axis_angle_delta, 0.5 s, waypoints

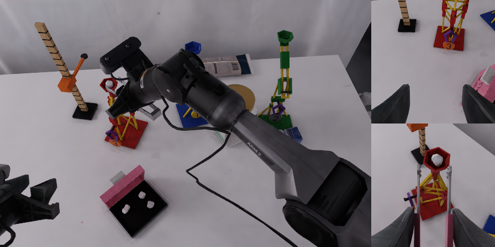R 413 125 245, 48 50 -72, 71 -70 -1, 36. L 233 293 213, 78 -15 -61, -19 -98 0, 47. Camera 3 5 707, 58 1 -82, -4 -100 -4

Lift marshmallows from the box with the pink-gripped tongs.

right position: -11.4 -6.0 -7.4; rotation: -0.67 0.58 0.46 23.8; gripper: 3.4
left position: 0.0 0.0 0.0; gripper: 4.8
